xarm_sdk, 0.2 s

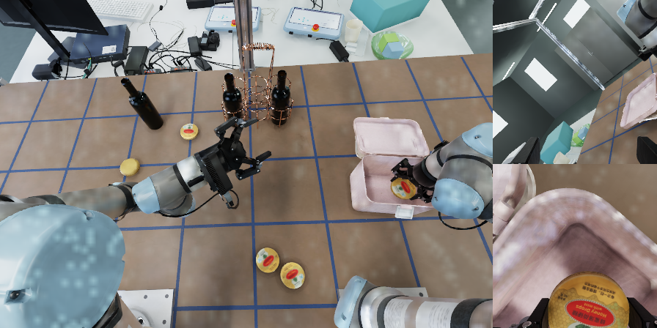R 406 -489 57, 0 0 -100, -83 -55 1, 72. L 475 -40 305, 48 -88 0, -62 -34 -71, 88. Camera 183 -16 789, 41 4 -91, -2 -100 -5
right.set_servo_cartesian([406.4, -488.6, 57.2, 179.6, -0.1, -56.5])
right.set_gripper_position(693)
left.set_servo_cartesian([475.3, -39.7, 304.6, -90.0, -45.0, -151.6])
left.set_gripper_position(850)

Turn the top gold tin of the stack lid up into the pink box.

right.set_servo_cartesian([406.2, -488.6, 43.4, 179.5, 0.0, -56.5])
right.set_gripper_position(305)
left.set_servo_cartesian([475.3, -39.8, 304.6, -90.1, -45.0, -151.5])
